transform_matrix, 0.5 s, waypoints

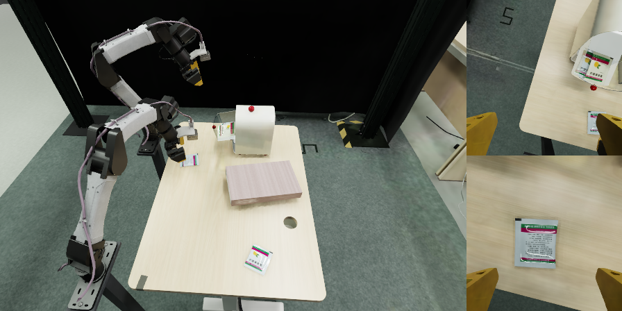R 186 166 87, 34 9 -94, 27 -96 1, 93. L 234 413 280, 51 8 -85, 27 -96 7, 93. Camera 444 -575 836, -5 69 -72, 100 6 0
right matrix: 0.900 0.268 0.343 0.186 0.253 -0.964 0.087 0.166 0.354 0.008 -0.935 0.087; gripper: 0.093
left matrix: 0.816 0.267 0.512 0.234 0.262 -0.961 0.083 0.413 0.515 0.067 -0.855 0.280; gripper: 0.093

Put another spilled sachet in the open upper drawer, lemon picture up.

right matrix: 0.940 0.219 0.262 0.176 0.211 -0.976 0.057 0.179 0.268 0.001 -0.963 0.065; gripper: 0.094
left matrix: 0.803 0.255 0.539 0.222 0.217 -0.967 0.134 0.433 0.555 0.009 -0.832 0.275; gripper: 0.094
